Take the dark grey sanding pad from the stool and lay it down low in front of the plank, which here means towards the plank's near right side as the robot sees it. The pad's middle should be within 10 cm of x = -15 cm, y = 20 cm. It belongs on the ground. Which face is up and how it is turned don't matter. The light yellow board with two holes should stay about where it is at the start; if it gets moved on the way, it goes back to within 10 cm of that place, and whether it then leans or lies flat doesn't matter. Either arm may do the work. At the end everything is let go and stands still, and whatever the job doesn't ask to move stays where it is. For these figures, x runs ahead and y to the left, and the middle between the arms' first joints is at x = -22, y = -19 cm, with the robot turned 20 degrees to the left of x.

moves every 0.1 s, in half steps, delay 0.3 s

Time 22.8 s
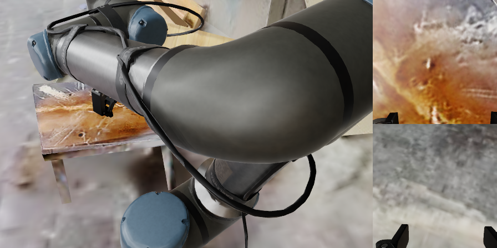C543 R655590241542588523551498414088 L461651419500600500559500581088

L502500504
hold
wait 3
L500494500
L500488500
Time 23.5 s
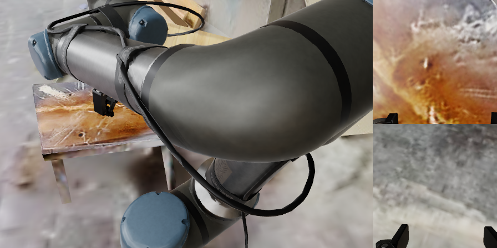C543 R655590241542588523551498414088 L462651419500600500559500581088

L493490478
L486496456
L488504460
L496508481
L502510497
L501512498
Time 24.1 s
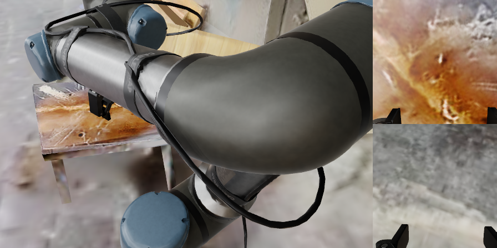C543 R655590241542588523551498414088 L460649415500600500559500581088

L501508498
L501506498
L501502498
L501502498
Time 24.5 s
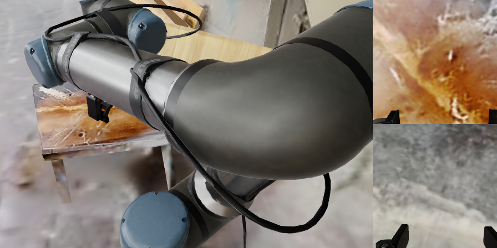C543 R655590241542588523551498414088 L460650414500600500559500581088

L501502498
L501502498
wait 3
L501502498
L501504498
hold
L500500500
hold
hold
L499496502
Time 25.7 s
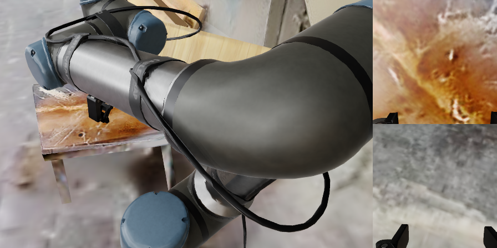C543 R655590241542588523551498414088 L460651414500600500559500581088

L499494502
L499494502
L499496502
L498496503
L498490503
L499486502
L474488489
L449494479
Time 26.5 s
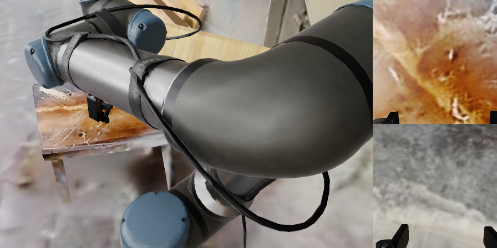C543 R655590241542588523551498414088 L460650414500600500559500581088

L428498470
L428500470
L453504480
L478508492
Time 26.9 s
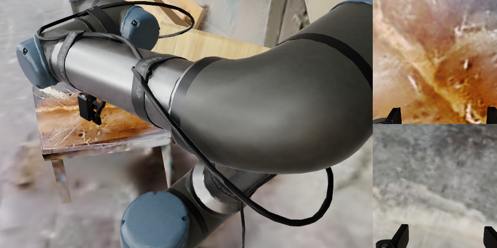C543 R655590241542588523551498414088 L453649411500600500559500581088

L500510500
L500510500
L500506500
hold
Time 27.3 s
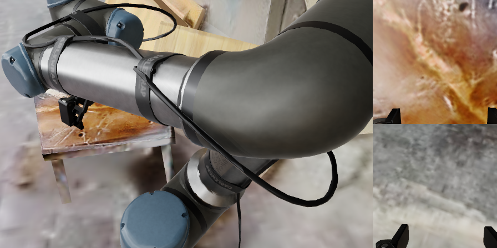C543 R655590241542588523551498414088 L447650409500600500559500581088

hold
hold
L500502500
L500502500
L500504500
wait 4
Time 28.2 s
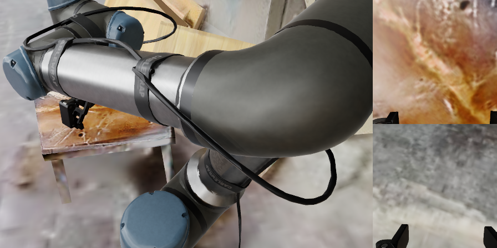C543 R655590241542588523551498414088 L447651409500600500559500581088

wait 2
L500496500
L500492500
L520492534
L541492567
L556496595
L556496595
L558498596
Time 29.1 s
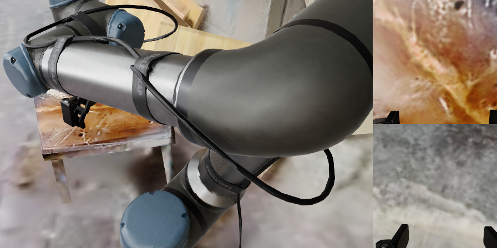C543 R655590241542588523551498414088 L449650411500600500559500581088

L559498594
L538500561
L515500527
L499502502
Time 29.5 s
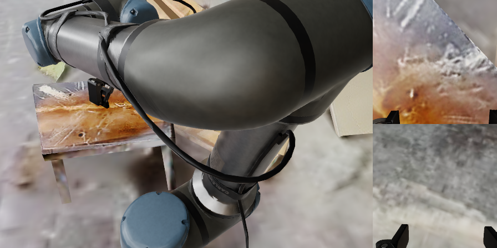C543 R655590241542588523551498414088 L460650428500600499559500581088

L499506502
L500506500
hold
hold
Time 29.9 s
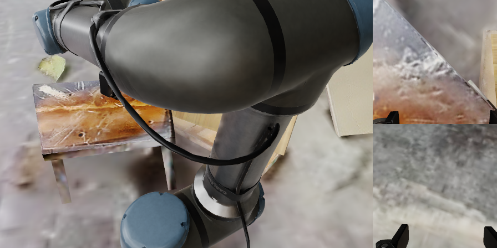C543 R655590241542588523551498414088 L463651434500600500559500581088

hold
L500494500
L500488500
L496488471
L491492440
L488498416
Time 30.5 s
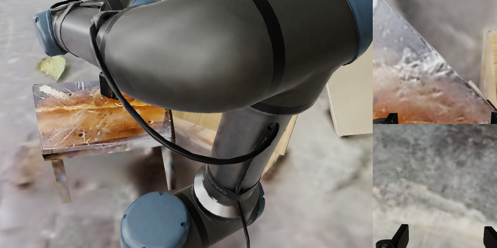C543 R655590241542588523551498414088 L463651434500600499559500581088

L489500414
L492502445
L497504476
L500506500
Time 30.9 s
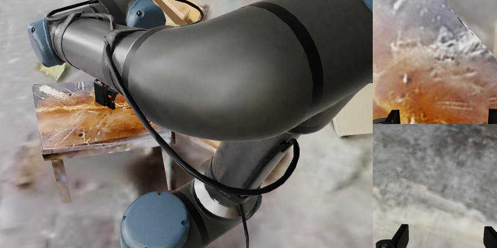C543 R655590241542588523551498414088 L461650423500600500559500581088

L500506500
hold
hold
hold
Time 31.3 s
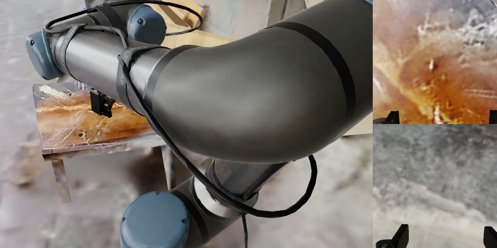C543 R655590241542588523551498414088 L461651418500600500559500581088

hold
hold
L499500502
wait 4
L500494500
L500488500
L499490494
L500496490
L500502490
L502508494
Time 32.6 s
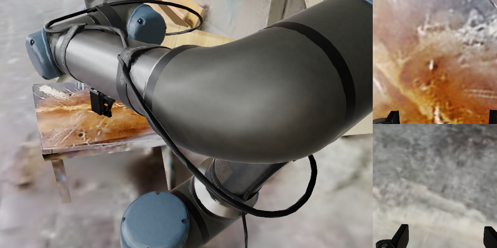C543 R655590241542588523551498414088 L461650418500600500559500581088

L502508497
L501510498
L501506498
L500504500
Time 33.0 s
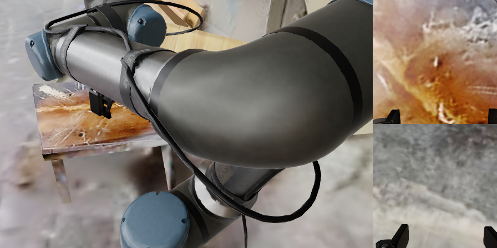C543 R655590241542588523551498414088 L461650417500600500559500581088

hold
hold
hold
L501502498
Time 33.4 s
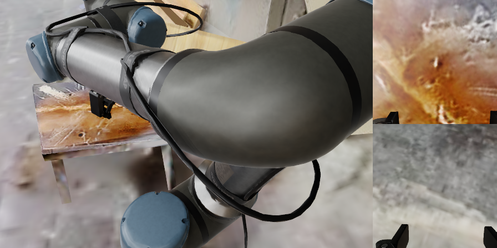C543 R655590241542588523551498414088 L461651417500600500559500581088

L502504497
L502504497
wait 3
L500496500
L500490500
L494490498
L485492497
L487502498
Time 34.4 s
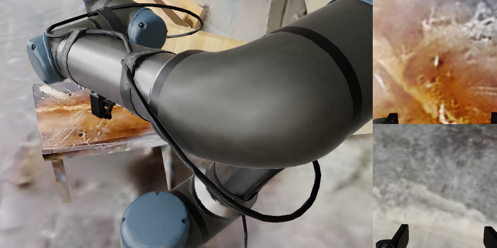C543 R655590241542588523551498414088 L461651417500600500559500581088

L493506500
L499508502
L500508500
L500506500
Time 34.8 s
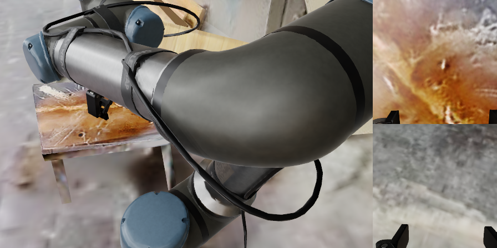C543 R655590241542588523551498414088 L459650416500600500559500581088

L501504498
hold
hold
hold
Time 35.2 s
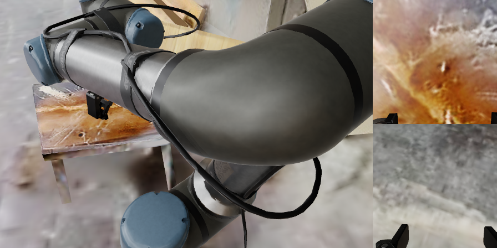C543 R655590241542588523551498414088 L459651417500600500559500581088

L501496498
L501490498
L505490503500520500500
L506492509502542501500
L511496512502560501500
L510498514500560500500
L508502510500538500500
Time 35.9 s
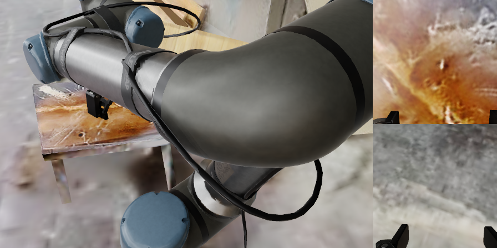C543 R655590241542588523551498414088 L460650417500600500567500574088

L501506506500516500500
L499508502
L500510500
L500506500
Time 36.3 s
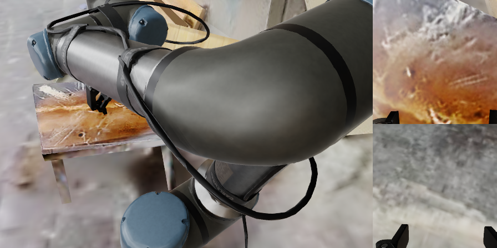C543 R655590241542588523551498414088 L461650418500600500584500554088

hold
hold
hold
hold
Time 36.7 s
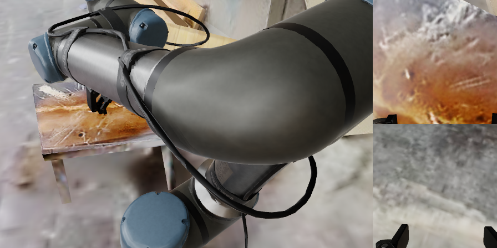C543 R655590241542588523551498414088 L461652418500600500584500554088

L500502500
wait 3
L500500500
hold
L500498500
L501496498
L501494498
L500494500
L501496503
hold
L498496506500518500500
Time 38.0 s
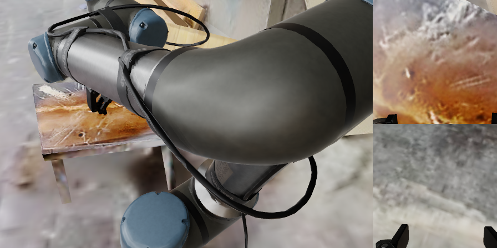C543 R655590241542588523551498414088 L461651418500600500584500554088

L494496508500534500500
L495496507500530500500
L499498502502512501500
hold
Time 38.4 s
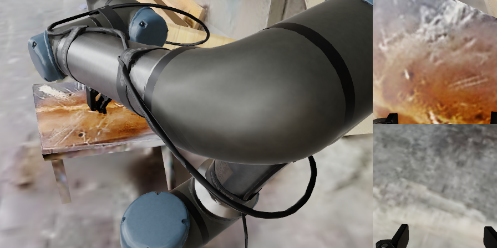C543 R655590241542588523551498414088 L461651419500600500587500549088

hold
hold
hold
L501506498498500499500
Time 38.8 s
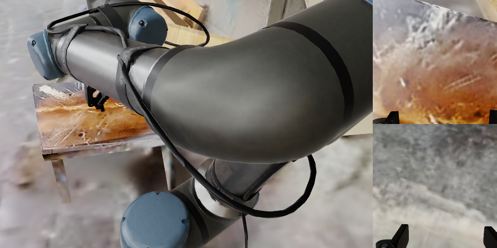C543 R655590241542588523551498414088 L461650419500600501591500541088

L501508498
L501508498
hold
hold
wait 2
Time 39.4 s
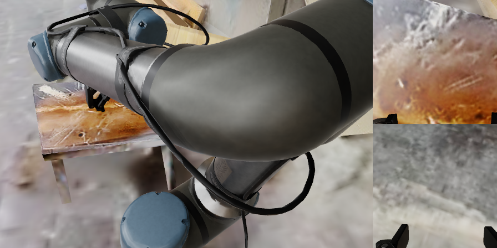C543 R655590241542588523551498414088 L461652419500600500591500541088

L500498500
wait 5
L499498502
L499496502
hold
hold
hold
hold
L500502500
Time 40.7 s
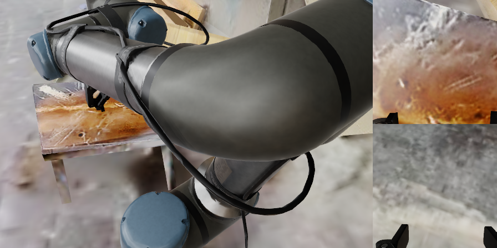C543 R655590241542588523551498414088 L461651419500600500591500541088

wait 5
L501500498498500499493
L501498498498500499493
L501498498500500500493
hold
hold
hold
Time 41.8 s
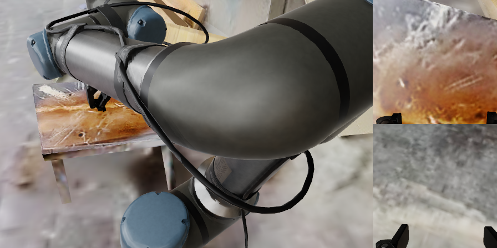C543 R655590241542588523551498414088 L461651419500600499591500541081

hold
L500498500500500500495
L498496499500500500495
L500496500500500500495
L500498500
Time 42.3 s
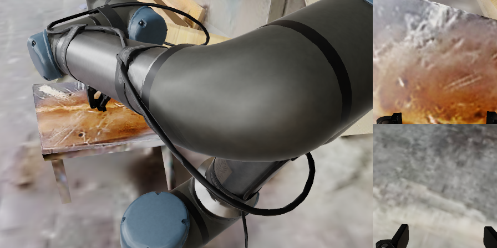C543 R655590241542588523551498414088 L461651419500600500591500541080

hold
hold
hold
hold
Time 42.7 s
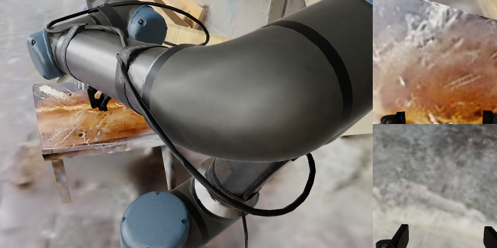C543 R655590241542588523551498414088 L461650419500600500591500541075

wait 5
L500498500500500500494
L500496500500500500494
L500498500500500500495
hold
hold
hold
L500498500500500500494
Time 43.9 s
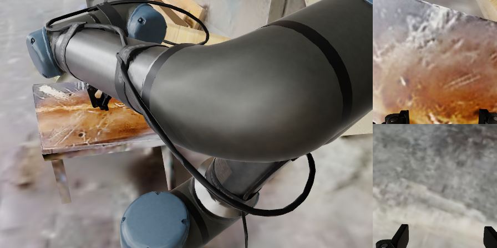C543 R655590241542588523551498414088 L461650419500600500591500541069

L500498500500500500494
L500498500500500500495
hold
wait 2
L500498500
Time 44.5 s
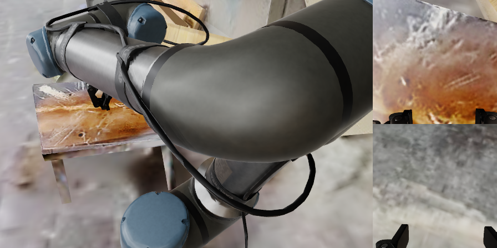C543 R655590241542588523551498414088 L461650419500600500591500541064

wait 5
L500500500500500500493
L500500500500500500493
L500500500500500500493
hold
hold
hold
L500482500
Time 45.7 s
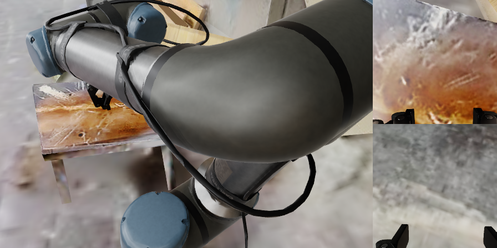C543 R655590241542588523551498414088 L461649419500600500591500541059

L500464500
L500446500
L500442500
L500462500
L500484500
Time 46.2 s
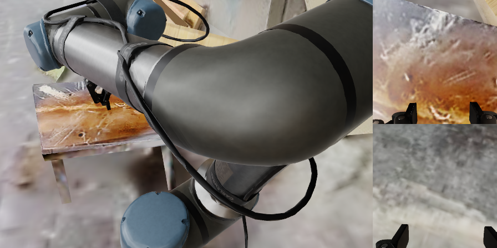C543 R655590241542588523551498414088 L461645419500600500591500541059

hold
hold
L520488485500502500500
L539472471500504500500
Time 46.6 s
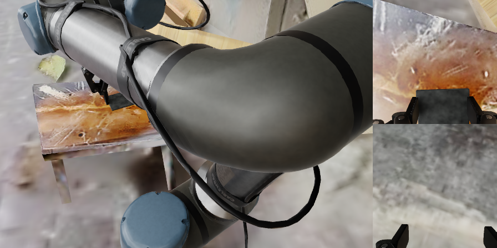C543 R655590241542588523551498414088 L460639419500600500591500541059

L569460450498508499500
L583456440498508499500
L597464431500510500500
L602474427502510501500
L607494423500510500500
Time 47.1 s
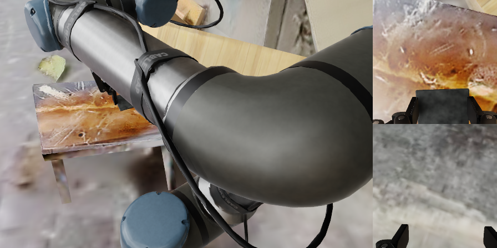C543 R655590241542588523551498414088 L471634412501600499593500537059

L608500421500510500500
L608508421498510499500
L606506420500510500500
L605518422500510500500
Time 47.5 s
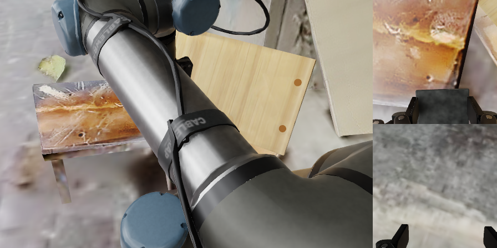C543 R655590241542588523551498414088 L489630398500600500595500532059

L605526422500510500500
L598550429498510499500
L591566432498510499500
L571594447
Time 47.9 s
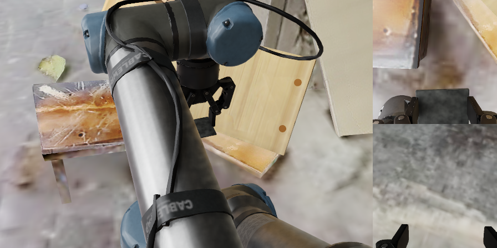C543 R655590241542588523551498414088 L506632386500600500596500527059

L561606454
L540622470
L532626476
L514630487
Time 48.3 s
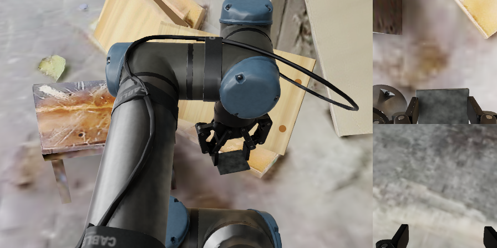C543 R655590241542588523551498414088 L522645375501600500598499522059

L508626491
L502614497
L502604497
L501584498
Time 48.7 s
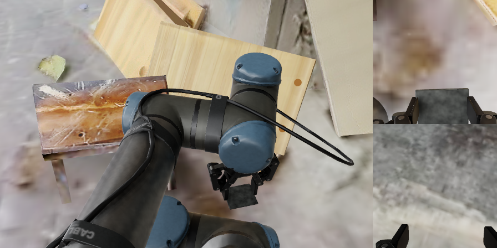C543 R655590241542588523551498414088 L527668371501600500598499522059

L499572497
L499550497
L499538497
L500518500
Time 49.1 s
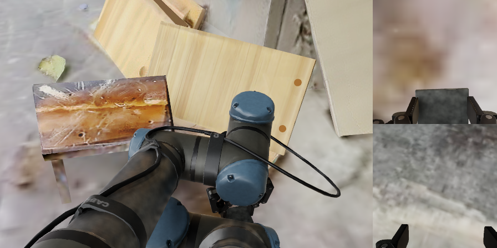C543 R655590241542588523551498414088 L527687371501600500598499522059

L500508500
hold
hold
L499500497500500500529
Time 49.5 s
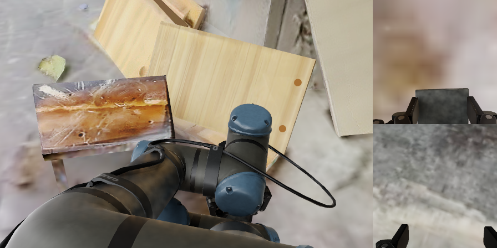C543 R655590241542588523551498414088 L527692371501600500598499522059

L499500497498500499529
L499486497498500499528
L500472500500500500515
L501442503
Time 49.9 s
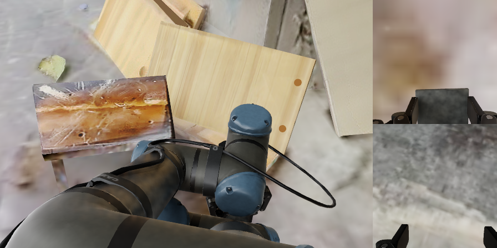C543 R655590241542588523551498414088 L527692371501600500598499522066

L501426503
L499406504
L501398503
L499402502
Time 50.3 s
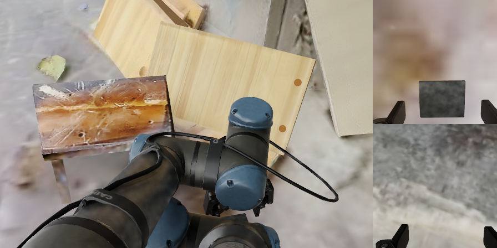C543 R655590241542588523551498414088 L527685370501600499598499522087

L499412502
L499430502
L501440503
L499466502
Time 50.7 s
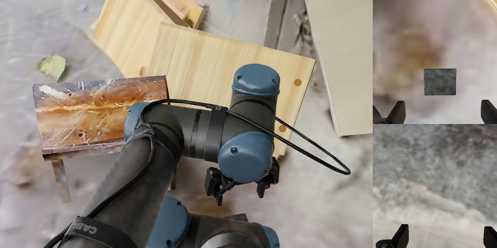C543 R655590241542588523551498414088 L527667370501600499598499522087

L499484502
hold
hold
hold
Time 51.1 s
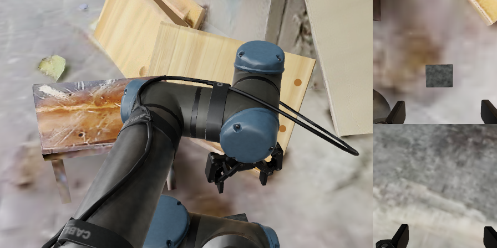C543 R655590241542588523551498414088 L527659371501600499598499522087

hold
hold
hold
hold
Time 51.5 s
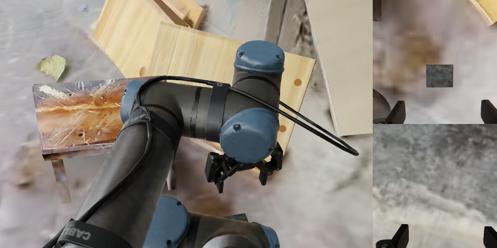C543 R655590241542588523551498414088 L527659371501600499598499522087

hold
hold
hold
hold
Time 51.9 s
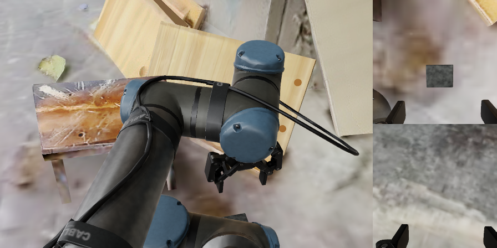C543 R655590241542588523551498414088 L527659371501600499598499522087

hold
hold
hold
hold
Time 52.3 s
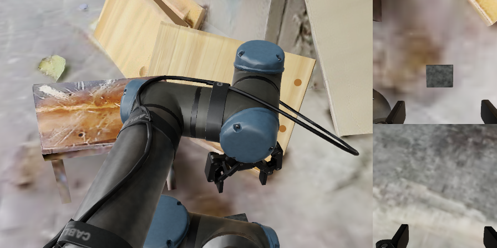C543 R655590241542588523551498414088 L527659371501600499598499522087

done
